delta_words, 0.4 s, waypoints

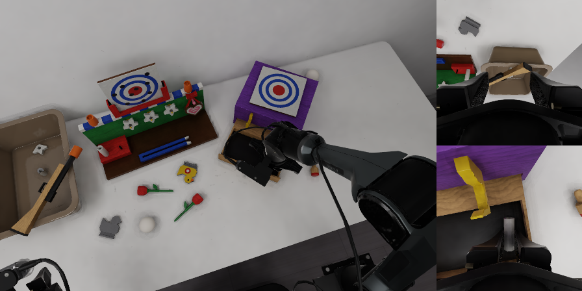R 151 742 263, 9 99 14, 83 0 -56, 15. L -343 558 -34, -30 79 54, -89 -2 -45, 55. Camera 767, 0 92 39, 100 0 0

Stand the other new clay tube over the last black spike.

R up 3 tipaway 0 close 8 L right 0 tipaway 0 open 1
